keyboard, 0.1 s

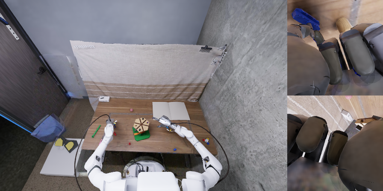R 149 1109 623, -58 75 33, 44 62 -64, 92, tips -25 -114 238, -28 -219 239, 4 -138 136, 28 -137 128, 36 -151 114. L -338 1287 683, 0 100 1, -56 -1 83, 5, tips -48 160 216, -47 171 216, -24 140 124, -1 144 121, 16 150 113. Camera 1317, 1 74 67, 100 -1 0

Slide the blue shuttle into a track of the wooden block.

R> z2 L> r2 w1 x5
